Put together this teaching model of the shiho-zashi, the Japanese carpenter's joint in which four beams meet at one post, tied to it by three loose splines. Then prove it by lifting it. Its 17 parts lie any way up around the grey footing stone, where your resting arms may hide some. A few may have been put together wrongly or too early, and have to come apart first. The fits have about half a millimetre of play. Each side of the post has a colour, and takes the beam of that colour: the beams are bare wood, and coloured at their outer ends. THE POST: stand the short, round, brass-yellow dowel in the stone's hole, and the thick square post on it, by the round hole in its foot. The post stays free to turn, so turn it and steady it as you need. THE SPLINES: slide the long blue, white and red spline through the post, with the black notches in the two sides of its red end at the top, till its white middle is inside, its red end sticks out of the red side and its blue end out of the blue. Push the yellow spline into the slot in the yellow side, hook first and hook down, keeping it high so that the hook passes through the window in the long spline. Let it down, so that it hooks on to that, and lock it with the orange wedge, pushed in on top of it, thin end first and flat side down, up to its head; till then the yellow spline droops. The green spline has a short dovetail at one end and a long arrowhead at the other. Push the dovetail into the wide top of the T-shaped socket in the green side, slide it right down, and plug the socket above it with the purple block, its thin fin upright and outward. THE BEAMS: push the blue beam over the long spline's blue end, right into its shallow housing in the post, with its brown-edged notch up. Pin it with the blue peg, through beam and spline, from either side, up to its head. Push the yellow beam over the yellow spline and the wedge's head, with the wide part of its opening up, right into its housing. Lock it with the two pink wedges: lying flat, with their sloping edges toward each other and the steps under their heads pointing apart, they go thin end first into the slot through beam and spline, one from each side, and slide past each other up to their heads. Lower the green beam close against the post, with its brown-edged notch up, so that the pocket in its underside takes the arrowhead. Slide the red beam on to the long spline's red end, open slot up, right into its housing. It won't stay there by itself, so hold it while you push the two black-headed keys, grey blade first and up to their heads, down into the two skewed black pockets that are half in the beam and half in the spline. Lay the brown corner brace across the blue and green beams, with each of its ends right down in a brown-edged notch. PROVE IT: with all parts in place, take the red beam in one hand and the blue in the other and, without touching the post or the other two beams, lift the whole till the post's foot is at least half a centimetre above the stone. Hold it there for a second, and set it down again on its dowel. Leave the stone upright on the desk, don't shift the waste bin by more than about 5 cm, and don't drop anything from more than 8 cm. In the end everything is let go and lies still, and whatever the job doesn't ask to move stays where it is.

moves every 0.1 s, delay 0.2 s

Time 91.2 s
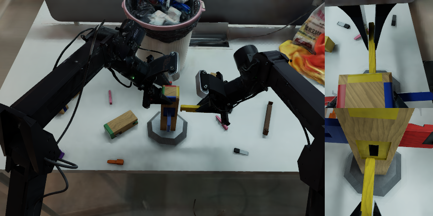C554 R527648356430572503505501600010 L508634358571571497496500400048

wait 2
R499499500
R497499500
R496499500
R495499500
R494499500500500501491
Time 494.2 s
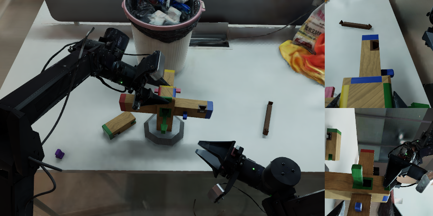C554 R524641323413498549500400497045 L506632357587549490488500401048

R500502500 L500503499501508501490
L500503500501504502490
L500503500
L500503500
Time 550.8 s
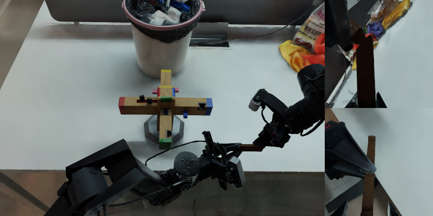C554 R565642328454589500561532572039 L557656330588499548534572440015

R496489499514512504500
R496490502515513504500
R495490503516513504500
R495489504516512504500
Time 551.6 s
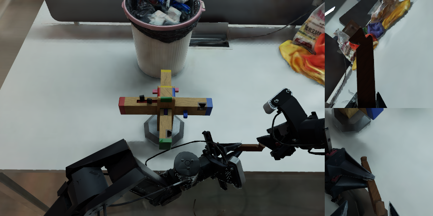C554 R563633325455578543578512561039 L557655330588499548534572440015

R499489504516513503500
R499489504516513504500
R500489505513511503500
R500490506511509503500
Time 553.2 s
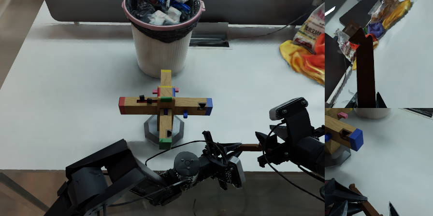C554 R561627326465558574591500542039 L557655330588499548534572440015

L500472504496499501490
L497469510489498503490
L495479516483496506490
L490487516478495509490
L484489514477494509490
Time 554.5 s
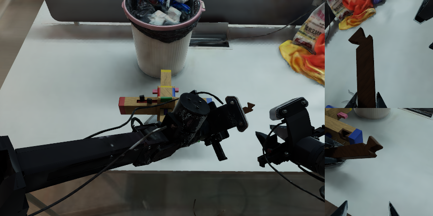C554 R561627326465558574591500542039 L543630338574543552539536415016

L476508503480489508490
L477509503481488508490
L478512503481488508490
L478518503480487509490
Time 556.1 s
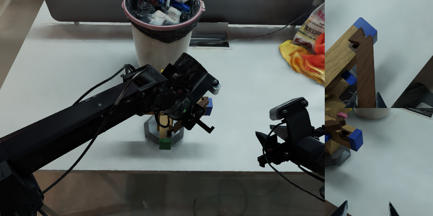C554 R561627326465558574591500542039 L521634342539584538570500428016

L498510500
L498506500
L499504500
L498504500
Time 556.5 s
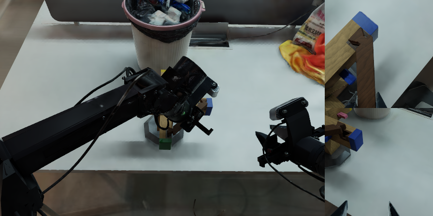C554 R561627326465558574591500542039 L520636342538585537570500429016

L498504500
L498504500
L498504500
L499504499
L499503499
hold
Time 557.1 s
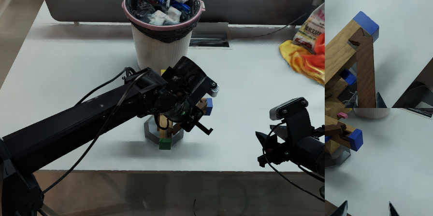C554 R561627326465558574591500542039 L520637342538585537570500429016

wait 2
L500503502
L501505503
L501505503
L502502502
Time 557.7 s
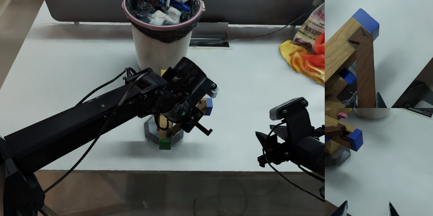C554 R561627326465558574591500542039 L520638342537585536570500429016

L502501502
L501501501
hold
hold
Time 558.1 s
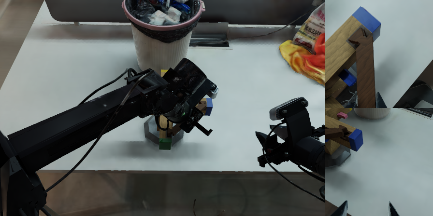C554 R561627326465558574591500542039 L520639342537586536570500429016

L501499501
hold
hold
hold
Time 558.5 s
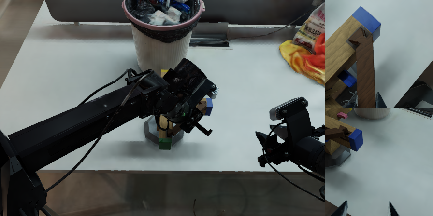C554 R561627326465558574591500542039 L520639343537585536570500429016

L500501500
L500502500499500500490
L500503500
L501503500
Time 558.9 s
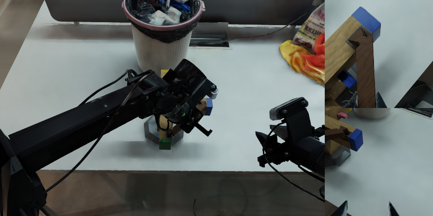C554 R561627326465558574591500542039 L520639343537585537570500429016

L501504500
L501505500
L501505500
L501504500
L500504500
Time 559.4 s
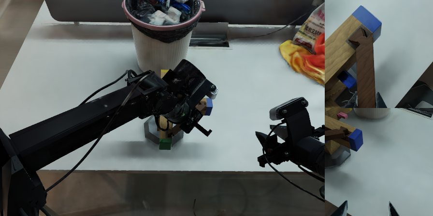C554 R561627326465558574591500542039 L520640343537585536570500429016

L500503500
L500503500
hold
hold
L500503501
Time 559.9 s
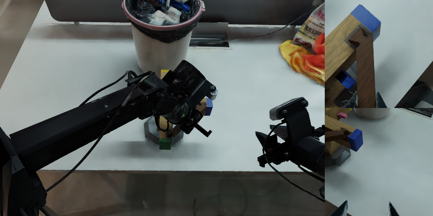C554 R561627326465558574591500542039 L520640343537586536570499429016

L501505501
L501507501
L500508501
L500508501
L500505501
L500503501
L500503501
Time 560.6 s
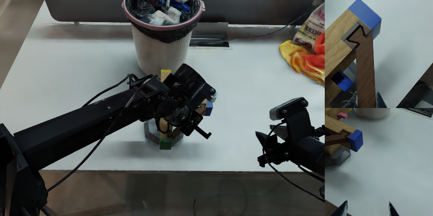C554 R561627326465558574591500542039 L520643343537586535570499429016

L500503501
L499502501
L499503501
L499502501
L499502501
L499502501
L499502501
L499502501
L499502501
L499502501
L499502501
R496502505500495500517 L500500501
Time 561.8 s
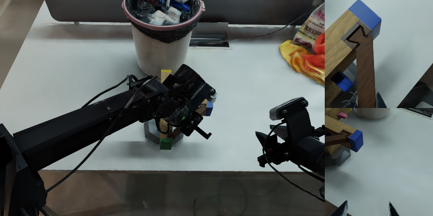C554 R561627326465558574591500542039 L521643343538585536570499429015

R492504509500489499517 L501499500501500499490
R487504514500483499509 L500499500500500499528
R484503516501479499500 L500499500500500500528
R483504517501477499500 L500499500500500500522
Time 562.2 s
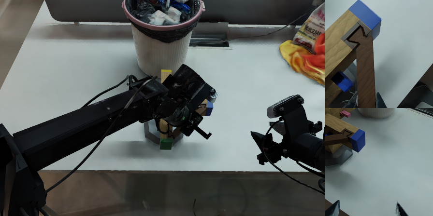C554 R560628329461559570588501548055 L521643343538585536570499429018

R483505517501477499500 L501496498500500500505
R483506515500477499500 L496483494500501499500
R482507514500477499500 L491470491
R484506511499479499500 L478470491501506497514
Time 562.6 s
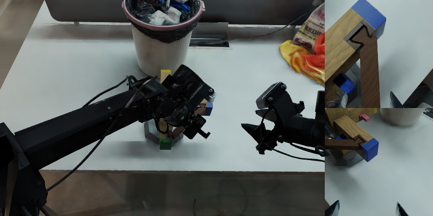C554 R555630337445560558572499569055 L520644344537586536571499429042

R486505509499481500500 L468477493502510496514
R487504506499483500500 L463487495502511496508
R487505506499483500500 L466490494503512495500
R486505506499483500500 L468489491504514494500
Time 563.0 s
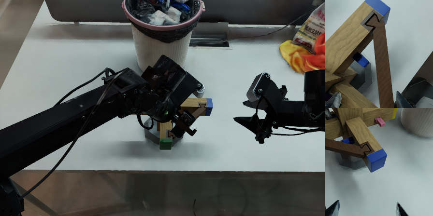C554 R551632344434561544554498584055 L510637342541584534566498425055

R486505505499484501500 L469490490504515494500
R485504506498482501500 L468491493504516494500
R485504508498480501500 L467493494504518493500
R488504503498485501500 L478494495503515494500
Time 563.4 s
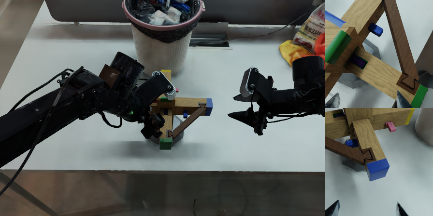C554 R548634349428562531537497593055 L496635340551581530554497416055

R487504502498484501500 L481495499503517494500
R485503506498482501500 L479495503503520493500
R485505505497482501500 L474498513503521492500
R488504500496485501500 L478499517503521492500
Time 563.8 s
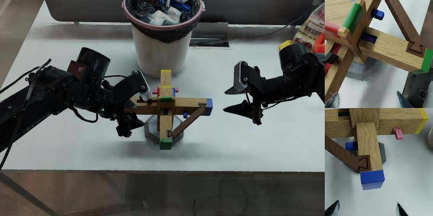C554 R544636355424563516518496598055 L485634342561576523538497408055

R492500496497491502500 L489498509502516494500
R495498493497495502500 L492498507502514495500
R496497493497498502500 L493497508502513494500
R496497494497499503500 L490500510501511494500
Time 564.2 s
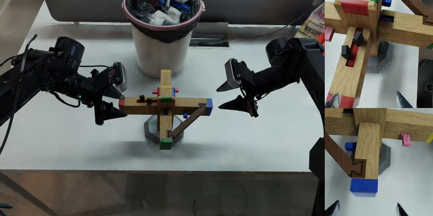C554 R542638358423564503502497600055 L476636350569571513520499402055

R496498494497499503500 L492499506500509495500
R496498494497499502500 L498496501500507495500
R498499495 L499495499499506495500
R499499497 L499495500499505495500
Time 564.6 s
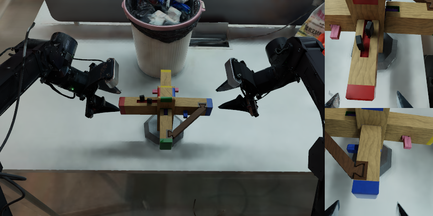C554 R541638357423563502501498600055 L472637355573568507509501400055

L498496500499505496500
L498496500499504496500
L499496499499504495500
L499496500499504495500
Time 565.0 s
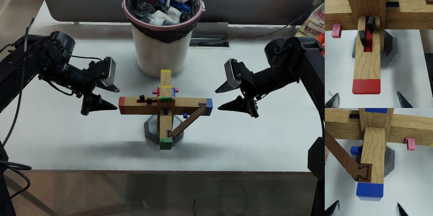C554 R541637356422563501501500600055 L470638357574567503504501400055

L500495499499504496500
L502494497499503496500
L504493495498501496500
L504493496498501496500
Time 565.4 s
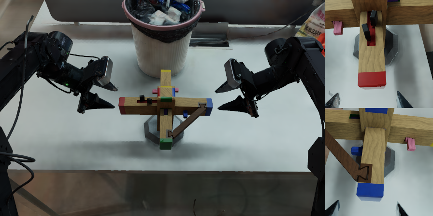C554 R541637356422563501501500600055 L468639358575566501500502400055

L504493496498501497500
L504493496498500497500
L503495497
L502497498
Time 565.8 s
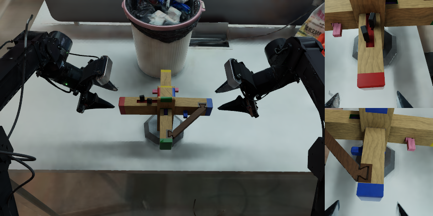C554 R541637356422563501501500600055 L468638358576565500499501400055

L501497498
L501498498
L501498499
hold
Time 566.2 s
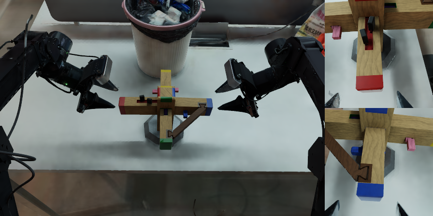C554 R541637356422563501501500600055 L469637358577564500499500400055

hold
hold
R494508500 L505508501
R490514500 L510514501500500499500
R490511500 L509513502
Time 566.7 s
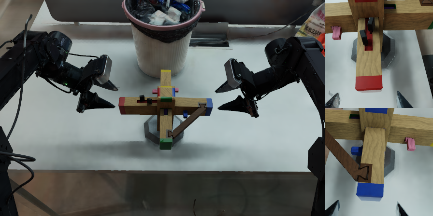C554 R540638356422563501501500600055 L469637357577564500500500400055

R492507501 L508510503
R493506502 L507510503501500498500
R493507501 L506511503
R493506501 L506509502
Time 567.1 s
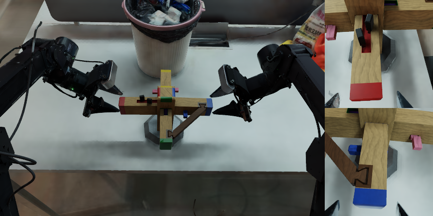C554 R537643356422562500500500600055 L472642357578563499500499400055

R495504501 L505507502
R495503501 L505507502
R495504500 L505508502
R495505500 L505509502
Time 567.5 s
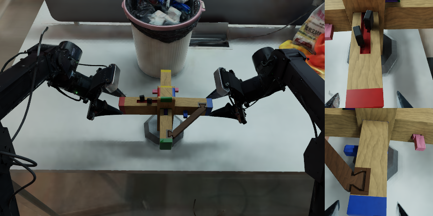C554 R535646356422562500500500600055 L474645357578562499500500400055

R497503500 L504507502
R499500501 L502505502
R499498501 L501504502
R499498500 L500504501
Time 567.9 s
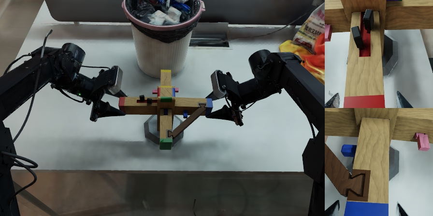C554 R534648356422562500500500600055 L475646357578562500500500400055

R500498500 L500504501
R500498500501501499462 L500503501500500500463
R500499500501501499462 L500502501500500500463
R500501500500501499476 L500501500500500500476
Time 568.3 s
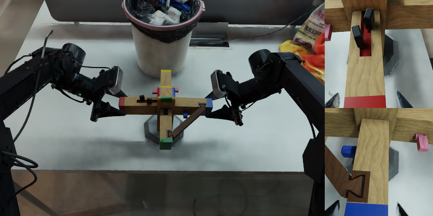C554 R534647356422562500500500600049 L475647358578562500500500400049

R500501500500500499487 L500501500500500500487
R500500500500500499487 L500501500500500500487
R500501500500500499487 L500501500500500500487
hold
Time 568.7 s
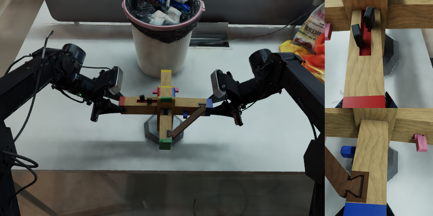C554 R534647356422563501501500600032 L475647358579562500500500400032

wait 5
R500499500 L500498500
R500496500 L500496500
R500494500 L500494500
R500493500 L500492500
R500492500 L500491500
R500491500 L500490500
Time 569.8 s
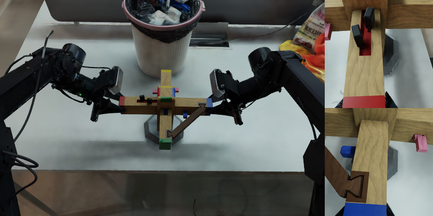C554 R534646356424565501501499600032 L475647358578562500500500400032

R500489500500500503490 L500488499
R499488500500500504490 L501487500
R500489500500500504490 L502487500
R500490500500500504490 L502488500
